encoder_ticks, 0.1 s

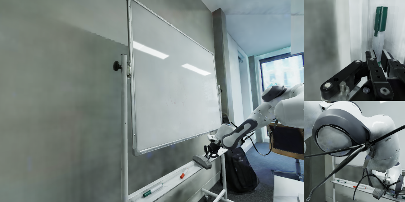R joints -85 71 43 -99 -65 170 -95, 579 -424 35, 56 -2 -83, -83 6 -56, 16. Camera 118 689 439, 70 -71 8, -71 -70 -3
1078,2855,2542,925,1305,3985,966,16

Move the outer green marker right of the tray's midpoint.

1078,2862,2544,932,1301,3987,953,0
